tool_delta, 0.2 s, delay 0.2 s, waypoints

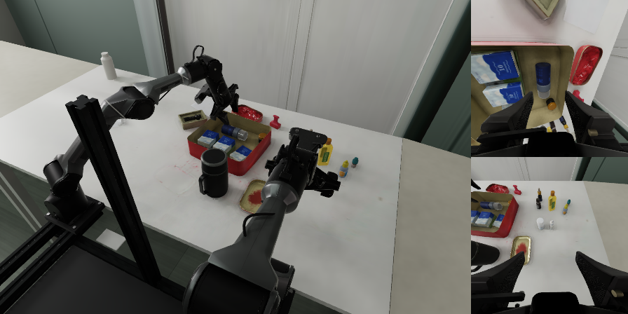R 166 508 489, 28 76 58, 90 0 -43, 96. L -18 601 900, 29 94 18, 49 -30 82, 60. Camera 703, 0 67 74, 100 0 0

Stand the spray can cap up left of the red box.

R500500500501499499500 L500500507499501499499
